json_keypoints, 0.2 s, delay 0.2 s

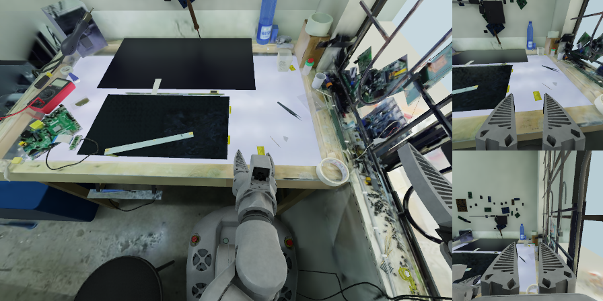R 374 -227 312, 99 9 -7, 9 -100 0, 59. L 493 5 63, 85 -7 -51, -8 -100 0, 79. Camera 233 75 551, 49 2 -87, 4 -100 -1
{"right": {"points": [254.9, -238.0, 320.3, 370.7, -188.1, 312.1, 377.7, -266.6, 312.2]}, "left": {"points": [390.6, 13.1, 125.2, 489.0, -44.7, 63.5, 497.2, 53.7, 63.4]}}

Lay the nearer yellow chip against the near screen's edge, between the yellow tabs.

{"right": {"points": [254.7, -237.9, 319.9, 370.4, -187.2, 311.7, 377.5, -267.2, 311.9]}, "left": {"points": [401.1, -4.7, 119.6, 497.9, -61.0, 55.5, 506.5, 33.3, 55.6]}}
